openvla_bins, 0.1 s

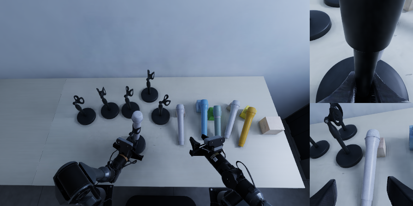R 198 163 789, -38 -48 79, 92 -11 38, 61. L -108 211 903, 37 -42 83, 91 36 -22, 16. Camera 967, -3 -48 -87

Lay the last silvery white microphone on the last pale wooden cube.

124 130 126 131 125 126 159 133 130 126 129 130 131 0
